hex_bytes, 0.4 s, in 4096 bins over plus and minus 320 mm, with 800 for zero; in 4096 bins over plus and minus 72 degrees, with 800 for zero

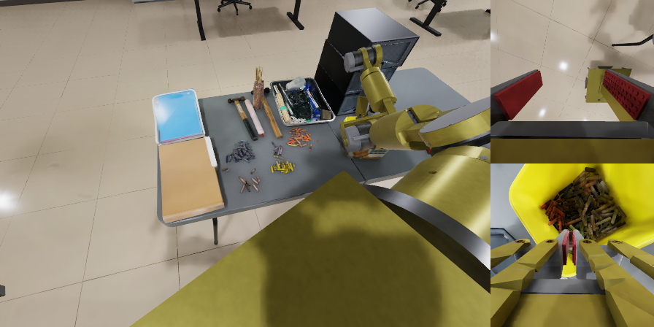R 543 702 732, 29 95 5, -57 22 -80, 6. L -597 572 17, 0 100 -1, 81 0 58, 83. Base. Head -35 54. Camera 824, 0 81 58, 100 0 0

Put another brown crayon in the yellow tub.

8B186397D7BD804851FFF8008008008008008000008008007F8800800
